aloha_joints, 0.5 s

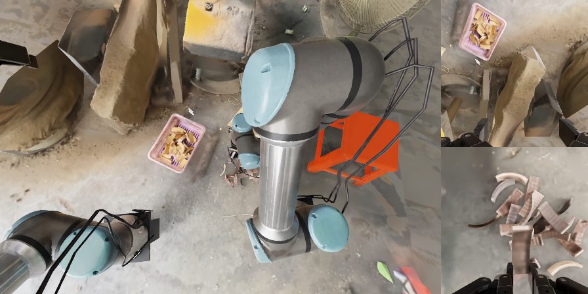R joints 96 -50 141 -175 -92 -45, 322 -147 -368, -11 -5 -99, -78 62 5, 22. L joints 73 -126 111 -103 -82 -15, 375 366 239, 50 -2 -87, 0 100 -2, 88. Camera 80 -1 566, 29 -7 -96, -9 -100 4
[1.272, -2.205, 1.936, -1.804, -1.436, -0.264, 1.00, 1.683, -0.869, 2.454, -3.047, -1.612, -0.793, 0.25]

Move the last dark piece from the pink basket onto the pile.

[1.272, -2.205, 1.936, -1.804, -1.436, -0.264, 1.00, 1.627, -0.649, 2.424, -3.240, -1.620, -0.849, 0.00]
